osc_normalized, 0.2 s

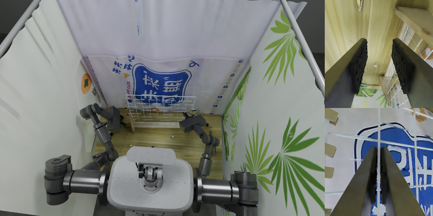R 591 -183 255, 81 37 -46, -42 91 -2, 2. L 462 247 241, 11 -38 -92, 98 18 4, 26. Camera -159 -36 1514, 53 1 -85, 7 -100 2

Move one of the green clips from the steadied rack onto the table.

[0.000, 0.000, 0.000, 0.000, 0.000, 0.000, 1.00, -0.008, 0.015, 0.021, 0.000, 0.001, 0.012, 0.45]
